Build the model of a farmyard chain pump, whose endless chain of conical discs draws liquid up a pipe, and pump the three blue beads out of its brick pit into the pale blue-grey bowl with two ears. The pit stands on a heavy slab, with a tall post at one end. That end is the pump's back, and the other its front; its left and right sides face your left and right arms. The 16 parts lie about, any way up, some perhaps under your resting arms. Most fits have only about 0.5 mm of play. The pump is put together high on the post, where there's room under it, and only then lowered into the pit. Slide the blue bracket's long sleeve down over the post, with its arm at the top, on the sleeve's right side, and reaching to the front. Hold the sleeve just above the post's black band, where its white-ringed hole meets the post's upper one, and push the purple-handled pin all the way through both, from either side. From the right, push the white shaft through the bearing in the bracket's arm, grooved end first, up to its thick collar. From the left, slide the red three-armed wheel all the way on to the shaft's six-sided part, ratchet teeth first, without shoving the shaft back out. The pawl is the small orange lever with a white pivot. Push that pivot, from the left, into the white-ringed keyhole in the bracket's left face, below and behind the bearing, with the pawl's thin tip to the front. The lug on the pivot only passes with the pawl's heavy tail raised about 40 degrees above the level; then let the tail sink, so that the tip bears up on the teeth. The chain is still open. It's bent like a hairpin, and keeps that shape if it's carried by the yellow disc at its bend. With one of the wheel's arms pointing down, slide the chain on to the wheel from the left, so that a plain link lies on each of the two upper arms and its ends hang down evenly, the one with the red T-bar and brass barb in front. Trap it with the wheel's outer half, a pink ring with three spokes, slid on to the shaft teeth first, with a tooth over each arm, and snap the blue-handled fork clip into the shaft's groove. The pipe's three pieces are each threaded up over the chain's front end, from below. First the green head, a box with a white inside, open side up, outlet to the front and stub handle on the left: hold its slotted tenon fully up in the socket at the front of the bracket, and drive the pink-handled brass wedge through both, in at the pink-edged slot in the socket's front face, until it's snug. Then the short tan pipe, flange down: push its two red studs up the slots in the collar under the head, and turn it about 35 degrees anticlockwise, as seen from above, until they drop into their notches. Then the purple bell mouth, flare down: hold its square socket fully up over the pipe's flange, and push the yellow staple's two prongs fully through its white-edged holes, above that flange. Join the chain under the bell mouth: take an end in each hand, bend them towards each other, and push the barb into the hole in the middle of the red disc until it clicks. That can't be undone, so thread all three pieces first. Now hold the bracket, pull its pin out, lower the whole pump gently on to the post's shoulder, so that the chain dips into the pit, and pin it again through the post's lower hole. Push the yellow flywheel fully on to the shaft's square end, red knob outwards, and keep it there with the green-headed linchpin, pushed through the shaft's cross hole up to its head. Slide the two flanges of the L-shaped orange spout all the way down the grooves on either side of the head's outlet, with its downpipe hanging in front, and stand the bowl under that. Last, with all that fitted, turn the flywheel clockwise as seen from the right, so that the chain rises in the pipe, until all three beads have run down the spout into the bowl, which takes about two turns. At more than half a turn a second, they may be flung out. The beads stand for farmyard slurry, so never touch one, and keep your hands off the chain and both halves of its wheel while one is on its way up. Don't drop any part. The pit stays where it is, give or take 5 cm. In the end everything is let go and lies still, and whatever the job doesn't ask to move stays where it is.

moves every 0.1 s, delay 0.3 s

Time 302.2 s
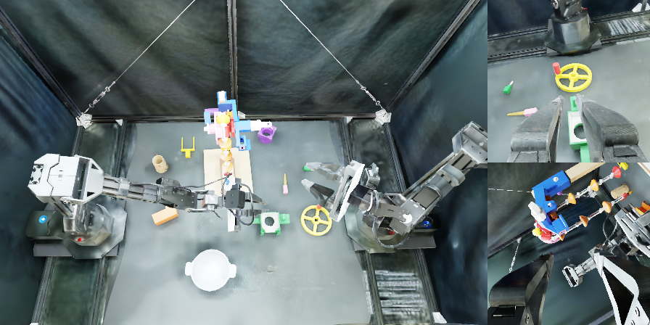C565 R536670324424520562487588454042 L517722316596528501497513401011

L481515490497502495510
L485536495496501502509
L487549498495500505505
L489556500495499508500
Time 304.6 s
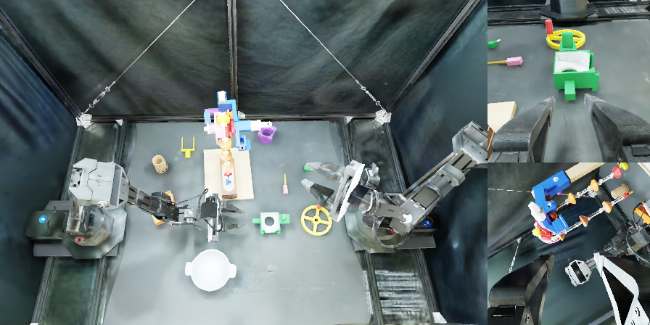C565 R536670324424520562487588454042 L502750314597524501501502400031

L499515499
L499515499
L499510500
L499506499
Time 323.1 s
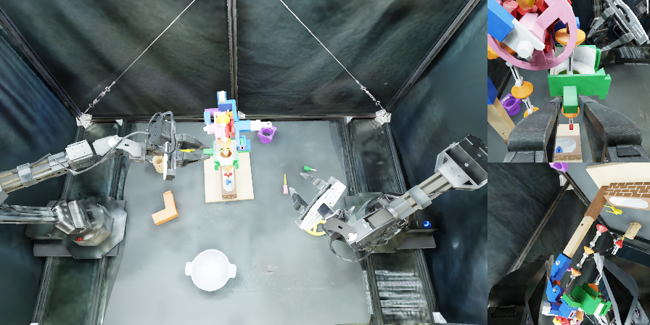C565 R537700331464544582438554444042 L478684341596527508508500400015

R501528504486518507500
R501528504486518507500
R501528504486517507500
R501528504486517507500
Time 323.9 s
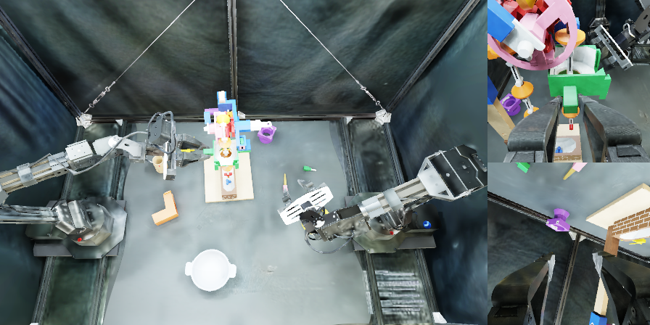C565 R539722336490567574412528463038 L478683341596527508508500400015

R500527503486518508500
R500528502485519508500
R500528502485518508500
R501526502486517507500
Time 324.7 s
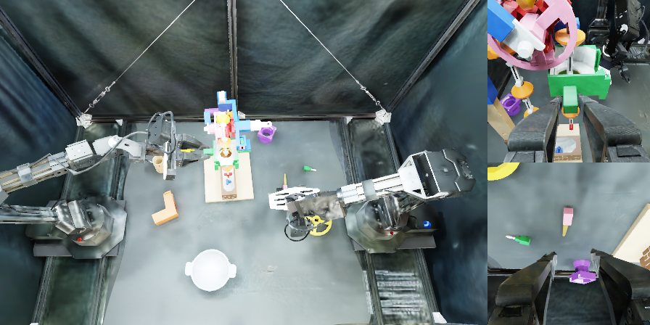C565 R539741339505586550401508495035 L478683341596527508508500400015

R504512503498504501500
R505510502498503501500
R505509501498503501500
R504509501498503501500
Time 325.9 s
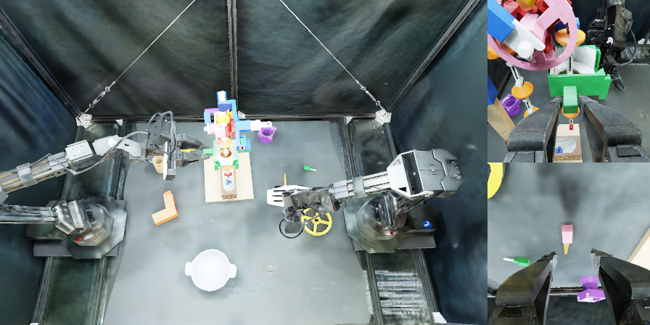C565 R539751342506590543400505502035 L478683341596527508508500400015

R503500498
R501499499
hold
R499497500
R499498500
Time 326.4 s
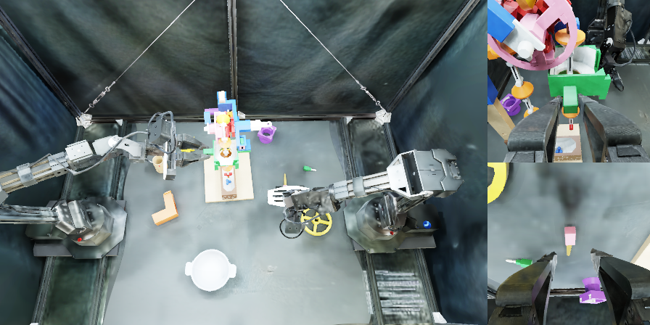C565 R540751342507590543400506503035 L478683341596527508508500400015

hold
hold
hold
hold
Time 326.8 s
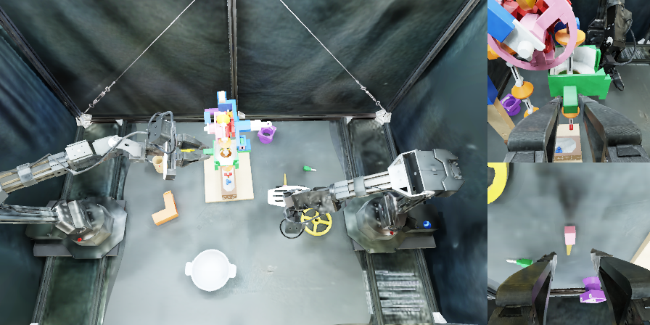C565 R540751342506590543400505504035 L478683341596527508508500400015

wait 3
R501508503
R501515505501499499500
R502518507
R502515506
R502514505
R501513505
R501513504
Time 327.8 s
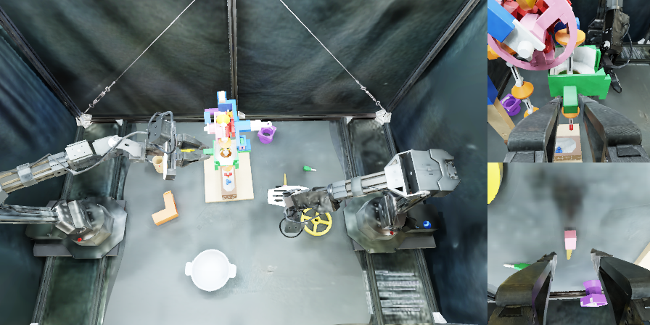C565 R540754343505590543400504504035 L478683341596527508508500400015

R502511504
R502510504
R502511503
R502511504
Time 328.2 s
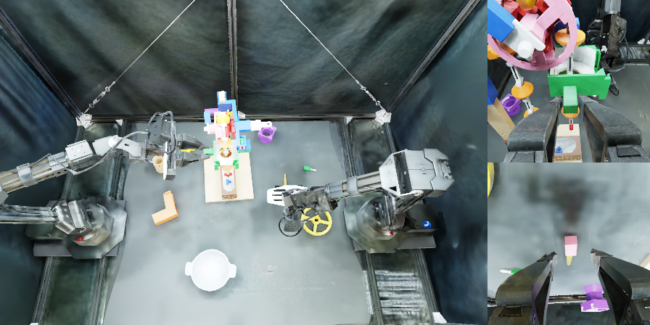C565 R540757345505590543400504504035 L478683341596527508508500400015

R501508502
R502506501
R502504500
R502503501
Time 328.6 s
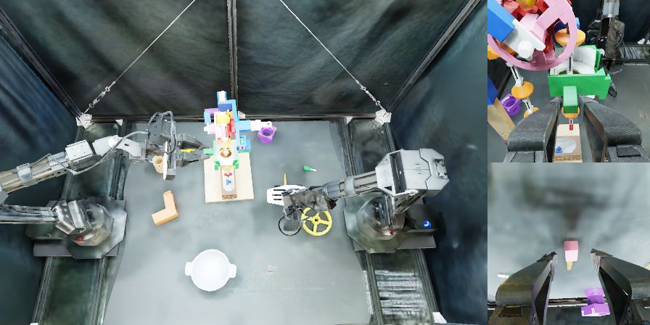C565 R540760346505590543400504504035 L478683341596527508508500400015

R502504500
R501503500
R502502500
hold
hold
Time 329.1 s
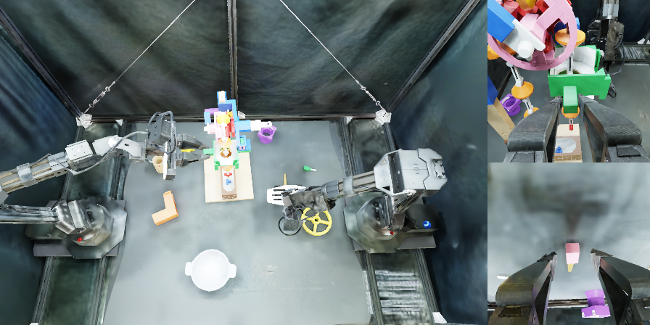C565 R540761346506590543400505504035 L478683341596527508508500400015

R500500500500500500471
R499500500500500500471
R500500500500500500484
R500500500500500500493
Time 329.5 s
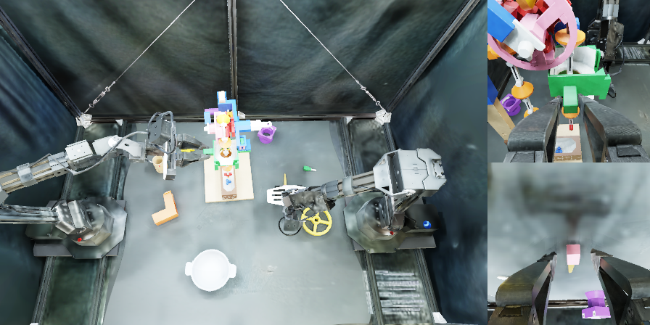C565 R540761346506590543400505503028 L478683341596527508508500400015

R499500500500500500493
R500500500500500500493
R500497500
R500493500
R499482499
R498471500
R495462500
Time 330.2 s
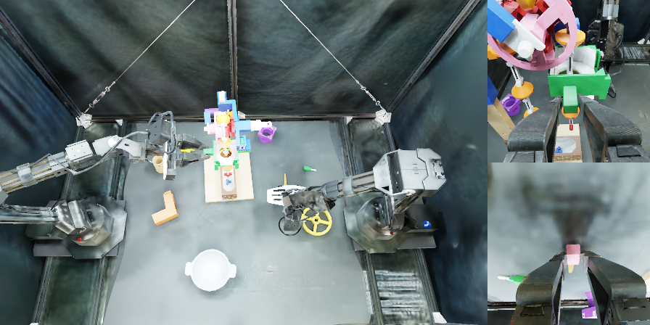C565 R541761346507590543400506504013 L478683341596527508508500400015

R493459500
R493471500
R494484500
R494491500
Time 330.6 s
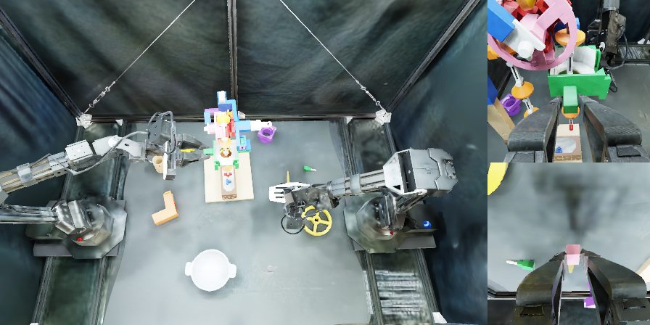C565 R542753346509590543400508504013 L478683341596527508508500400015

R493492500
R494493500
R493493500
R495494500
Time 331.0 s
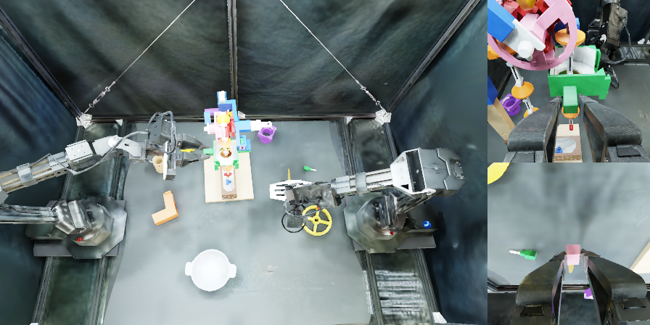C565 R542749346509590543400508504013 L478683341596527508508500400015

R497496501
R499498500
hold
hold
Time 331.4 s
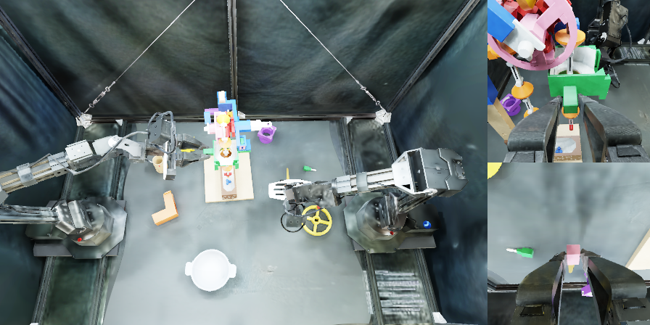C565 R541748346507590543400506504013 L478683341596527508508500400015

R493487495500500508490
R486474490500500516490
R481466486500499521490
R482466483500499521490
R484468483500499521490
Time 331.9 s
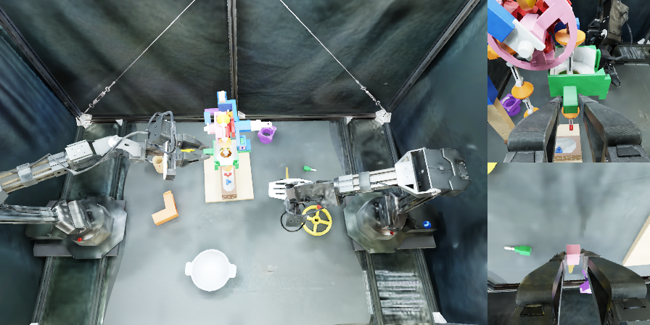C565 R539745346502590543400500504013 L478683341596527508508500400015

R484468483501499521490
R484469483501499520490
R483468483501498520490
R483468483501498521490
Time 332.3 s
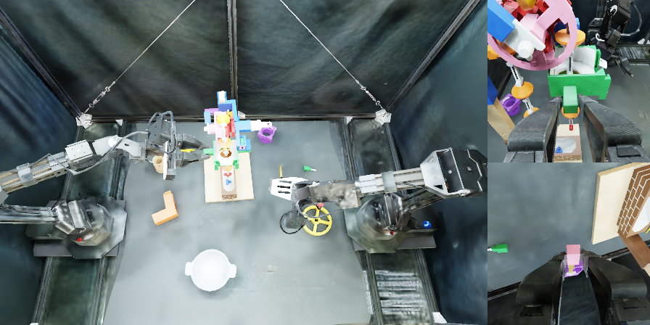C565 R531731341477587543404473505013 L478683341596527508508500400015

R483469483501499521490
R483469483501499521490
R483469483501498520490
R482468483501498520490
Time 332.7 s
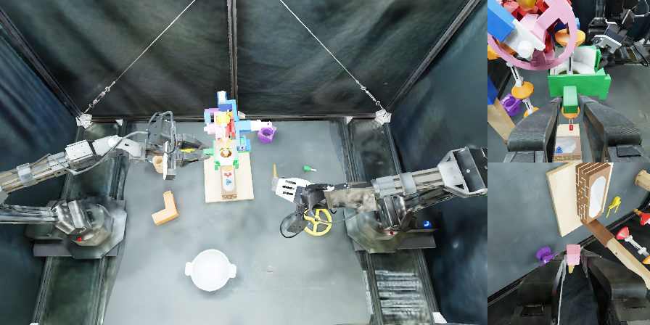C565 R525718336455578543415448504013 L478683341596527508508500400015

R481468482501498520490
R480466481501498521490
R480465482501498522490
R479463482502498522490
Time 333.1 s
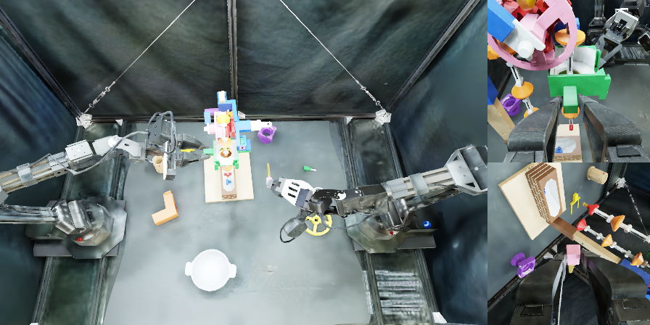C565 R520706332438566543429430505013 L478683341596527508508500400015

R479462482502498522490
R479461480502498522490
R478462481502498522490
R478463480502498521490
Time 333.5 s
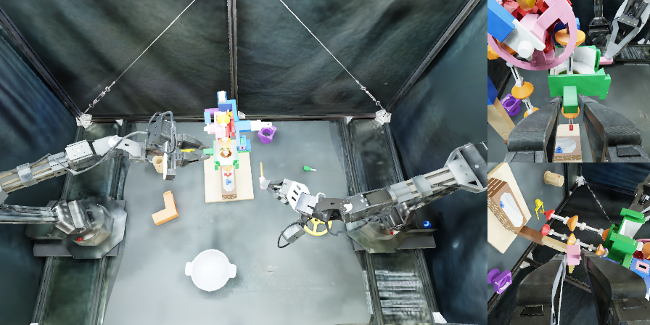C565 R513692326422545543453412505013 L478683341596527508508500400015

R478463481502498521490
R481469489502498518490
R483475498502499515490
R488486504501499509490
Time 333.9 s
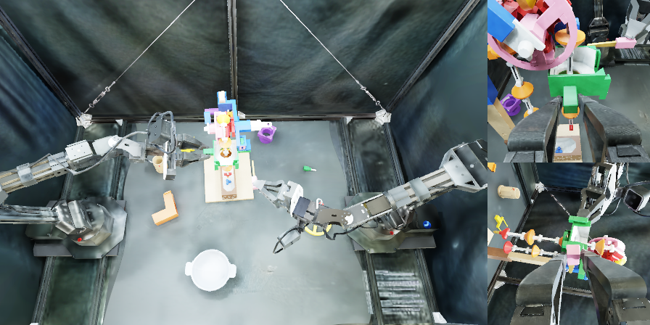C565 R507679321412522543478403505013 L478683341596527508508500400015

R493494509501500504490
R495499508
R496501507
R497501507
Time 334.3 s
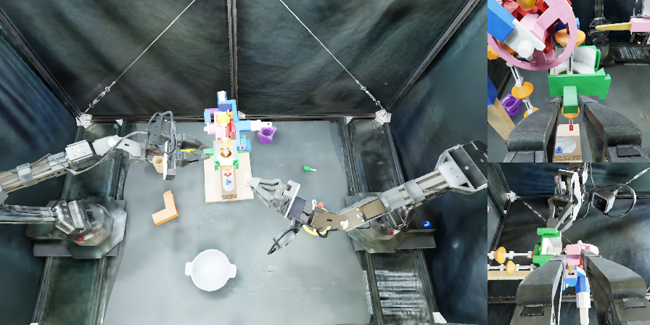C565 R503671319409508542493400504013 L478683341596527508508500400015

R498502506
R498502503
R499502501
hold
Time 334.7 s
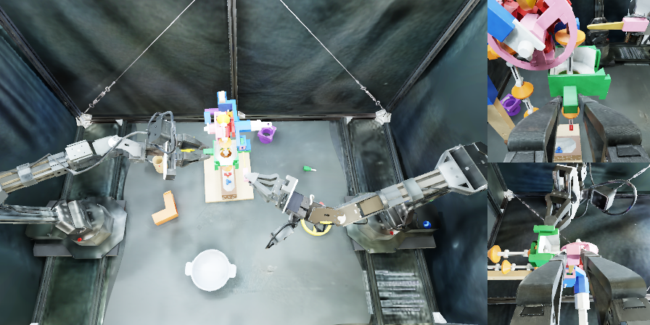C565 R502670322409507542493400502013 L478683341596527508508500400015

hold
hold
hold
hold
R500503500
